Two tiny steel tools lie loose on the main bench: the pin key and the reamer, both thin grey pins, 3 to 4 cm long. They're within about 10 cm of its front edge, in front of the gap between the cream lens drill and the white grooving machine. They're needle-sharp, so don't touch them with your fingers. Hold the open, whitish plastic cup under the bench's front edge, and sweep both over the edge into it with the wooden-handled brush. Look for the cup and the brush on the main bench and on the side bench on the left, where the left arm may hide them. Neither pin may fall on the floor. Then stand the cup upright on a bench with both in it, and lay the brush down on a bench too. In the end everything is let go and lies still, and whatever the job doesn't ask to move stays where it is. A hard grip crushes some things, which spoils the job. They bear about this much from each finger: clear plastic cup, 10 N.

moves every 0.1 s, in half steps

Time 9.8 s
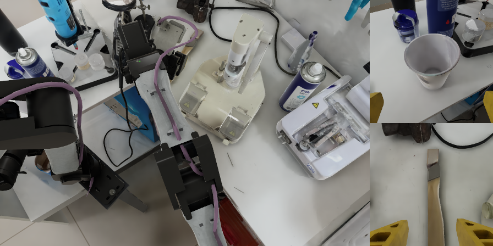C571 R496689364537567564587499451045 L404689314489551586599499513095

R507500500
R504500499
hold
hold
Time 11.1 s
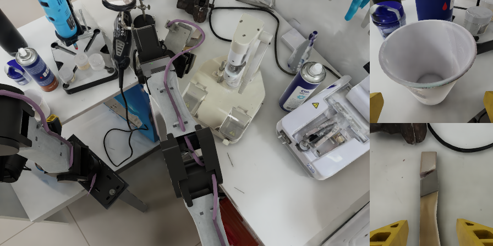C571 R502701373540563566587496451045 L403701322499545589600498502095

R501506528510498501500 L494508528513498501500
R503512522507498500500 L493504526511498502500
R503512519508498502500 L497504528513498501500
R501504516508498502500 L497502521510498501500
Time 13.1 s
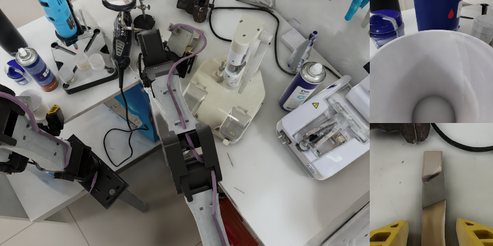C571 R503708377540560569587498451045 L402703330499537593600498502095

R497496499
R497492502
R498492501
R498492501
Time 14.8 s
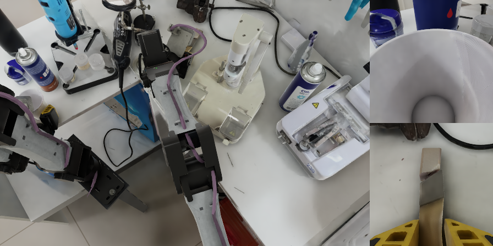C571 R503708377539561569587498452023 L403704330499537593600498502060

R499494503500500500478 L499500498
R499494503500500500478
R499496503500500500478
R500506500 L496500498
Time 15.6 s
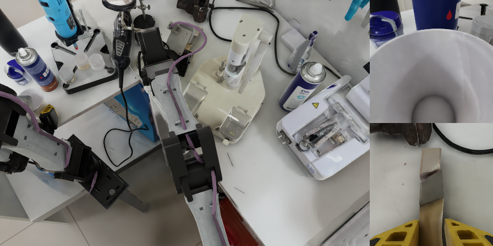C571 R503706377539561569587499452023 L402703331499537593600499502060

R501510497
R499508498
R502508499
R502508499
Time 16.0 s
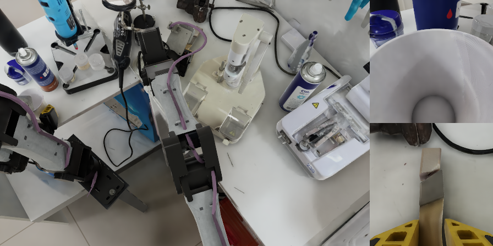C571 R503706377539561569587499452023 L402703330499538593600499502060

R502508499
R502508499
R502508499
R502508499
R502508499
R499508498
R502508499
R502508499
R499508498
R500506500
R500506500
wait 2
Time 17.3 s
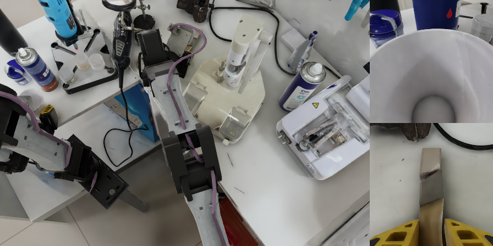C571 R503708377540561568587498452023 L402703330499538593600499502060

R498492501
R498492501
R498492501
R498458501 L500482500
R499422498 L500466500
R490402485 L499454498500502500500
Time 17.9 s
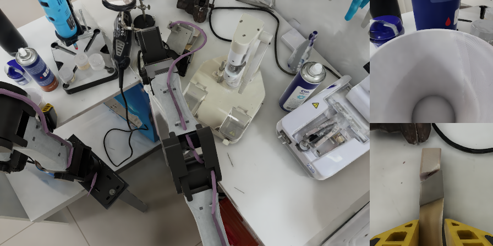C571 R503705377540562568587497452023 L402700330498538593600501502060

R482392469504498499490 L499454498
R477384458507498500490 L506462498500504493500
R468372437510496501490 L514454496499510491500
R455366424511492502490 L514444493497516492500
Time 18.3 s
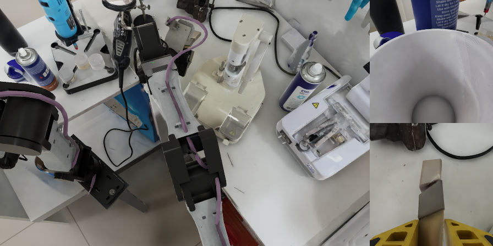C571 R502695369539564567588495454022 L401693330500538592600502499060

R460386414511490502490 L514440493496518493500
R470400417512488504490 L523446492497516492500
R482420421510488505490 L533456493498516489500
R489438421509488506490 L537464495498516489500
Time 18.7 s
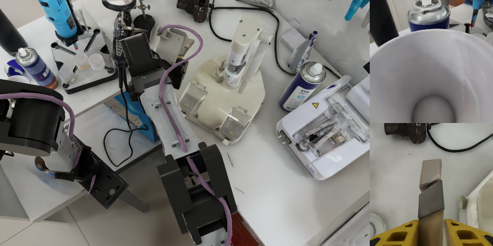C571 R499684354535564568591495459022 L402684330508539592600502491060

R488446419507486507490 L535464499497518492500
R484450417505484508490 L536466500498518494500
R482452443507486507490 L530474502498514497500
R486458442507490507490 L537478505499516496500
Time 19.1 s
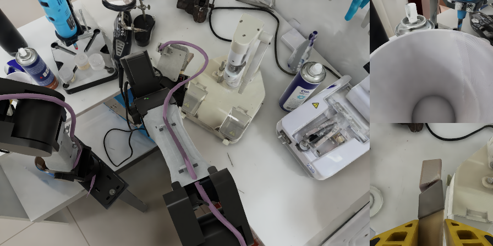C571 R499680342530566569593496464022 L406680330515539591599500484060

R492466433504494507490 L543480508499518496500
R498476413500496507490 L547478510501520497500
R495472434502498506490 L536482508501514497500
R501474432503504508490 L539484508501514497500
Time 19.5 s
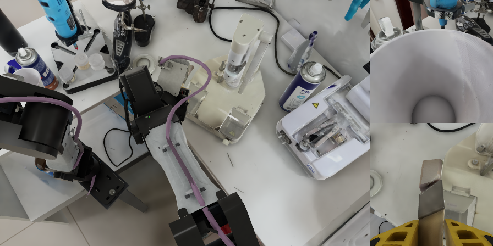C571 R499679332528567569594496466022 L411678331522539589597500476060

R506482425500508507490 L544486512501516497500
R515494402494510506490 L553486515501520494500
R512490423496508505490 L544490509501516494500
R518488421496512505490 L550492510501514490500
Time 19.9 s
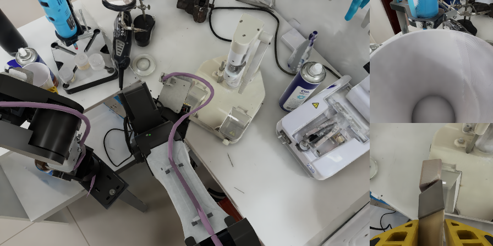C571 R500678322527570566593498464022 L417676333530539587594502467060

R523492418496514505490 L556492513501516490500
R528498400492516503490 L567490518502520492500
R536496398491520504490 L569488522502518492500
R545494401492524505490 L570488526501518490500
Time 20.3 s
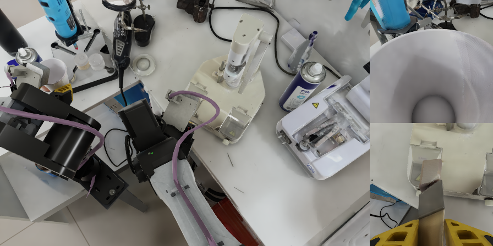C571 R502678309528574561591500458022 L428675336541540582589502454060

R547496414492524505490 L560488525502514492500
R555502416490526507490 L559486531502512489500
R561504417488530508490 L563488535501512487500
R557506427487526506490 L555488533500510488500
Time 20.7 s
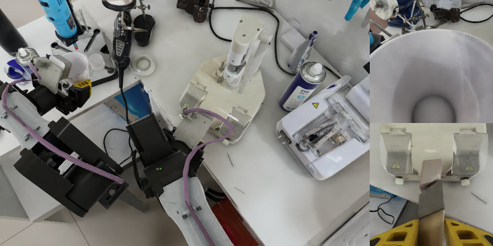C571 R508677299531577555586501449022 L439674339550540577583503444060

R564506427485530510490 L554488534501506490500
R570508428484532513490 L554492539497502492500
R563510432485528510490 L547496536497500495500
R562510431484528513490 L547492539497496495500
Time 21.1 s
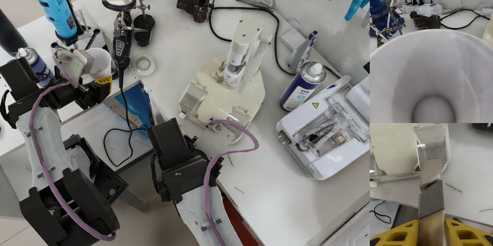C571 R518677291535582545576503435022 L454673342560538570576500435060

R563512428483528514490 L546490544501490497500
R557512434484526513490 L542494539501490497500
R559510430483528511490 L546492537503486498500
R560512427483530514490 L547486539504482499500
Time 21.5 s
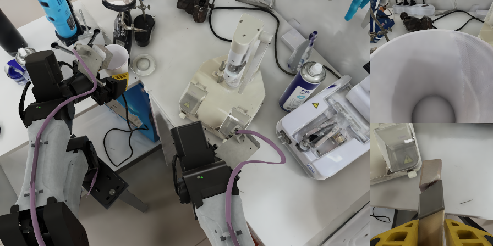C571 R527677285535587535566504425022 L465674344563540567574498432060

R553512432483526511490 L542486532507484500500
R556512428482526512490 L542486528509482499500
R554512426481526515490 L544486524509478499500
R549512432483524514490 L544486519509480499500
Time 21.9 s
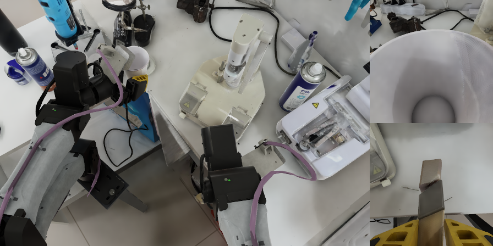C571 R535677279534590527555504416022 L474675344563541565573497431060

R550512427482524512490 L544484509511478498500
R549514425481524515490 L540484507512474497500
R543514431482522512490 L535484503511476495500
R524512446485512510490 L536484496511474495500
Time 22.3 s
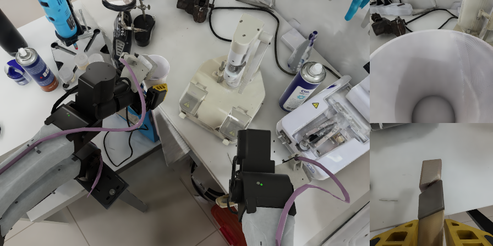C571 R546677271531594515538502408022 L487676338563543565572499430060

R502510463489500505490 L533484493510472493500
R493508471491496504490 L531484489510474493500
R494508476492496503490 L528488484509472492500
R495506474494496502490 L527488480511470491500
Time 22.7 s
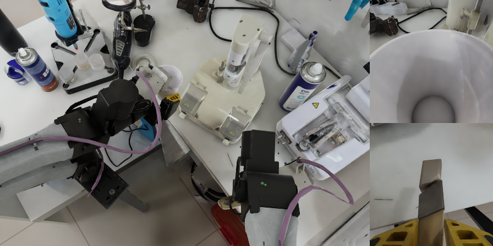C571 R546678270530594514538501408022 L494677332562543566573501432060

R495506477494496502490 L526488478510474489500
R496506479 L521490474510472489500
R498504487 L517492472508470487500
R500504493 L517490472507474486500
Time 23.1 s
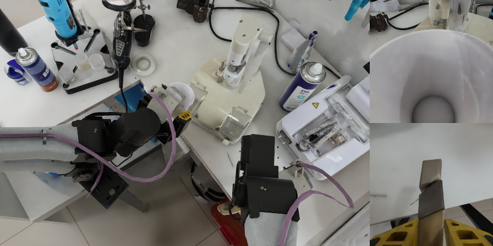C571 R545678267529595512540499408022 L501681321560545567573505432060

L516492466508474483500
L514488462507474478500
L516484459507476478500
L516486456505476478500
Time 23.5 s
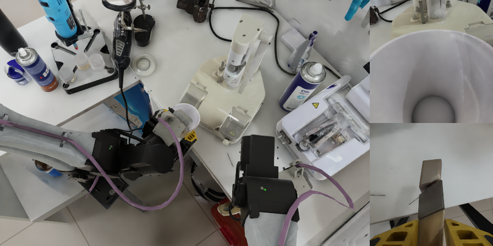C571 R545679267529595511540499408022 L503685310558544568574507433060

L515488454505476478500
L511494455504478481500
L510500450505480482500
L508504447505480482500
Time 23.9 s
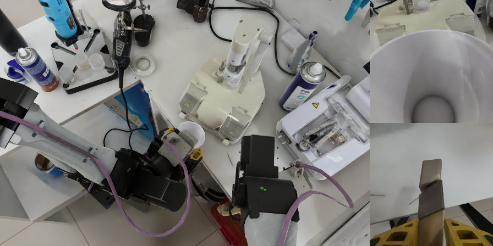C571 R545679267529595511540499408022 L506688299557543570576506435060

L509506451506482484500
L503518457506482484500
L499532462506484484500
L497526473507486486500
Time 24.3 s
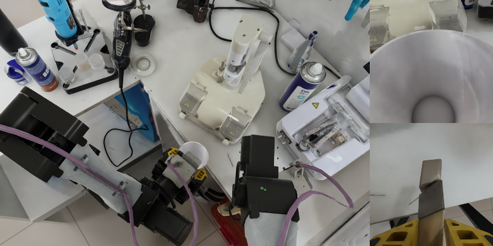C571 R545679267529595511540499408022 L508695289555543572578505438060

L494538487507490486500
L492546498506490484500
L493552500507494486500
L498562501507496486500
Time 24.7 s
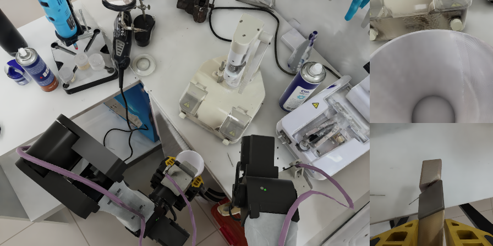C571 R545679267529595511540499408022 L506705288552542574580505441060

L502566503508498483500
L505560504508498483500
L508562505510500482500
L511562502508500480500
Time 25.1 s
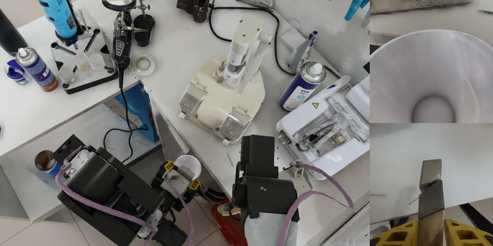C571 R545679267529595511540499408022 L505717288552541575581506441060

L512556504508500480500
L517558503510500479500
L521552503512500478500
L518536505513498480500
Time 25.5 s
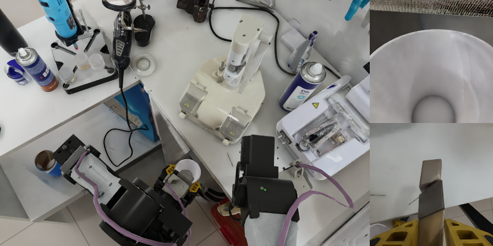C571 R545679267529595511540499408022 L506730288553537576581504441060

L516522513514498481500
L516512521514496481500
L511506524515496486500
L507498533516494492500
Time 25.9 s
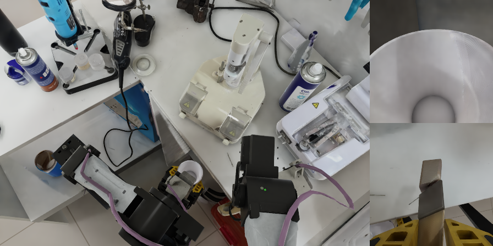C571 R545679267529595511540499408022 L509734289554534577582499443060

L510488534514496493500
L509486535516496495500
L501488531515496497500
L500490526515498497500
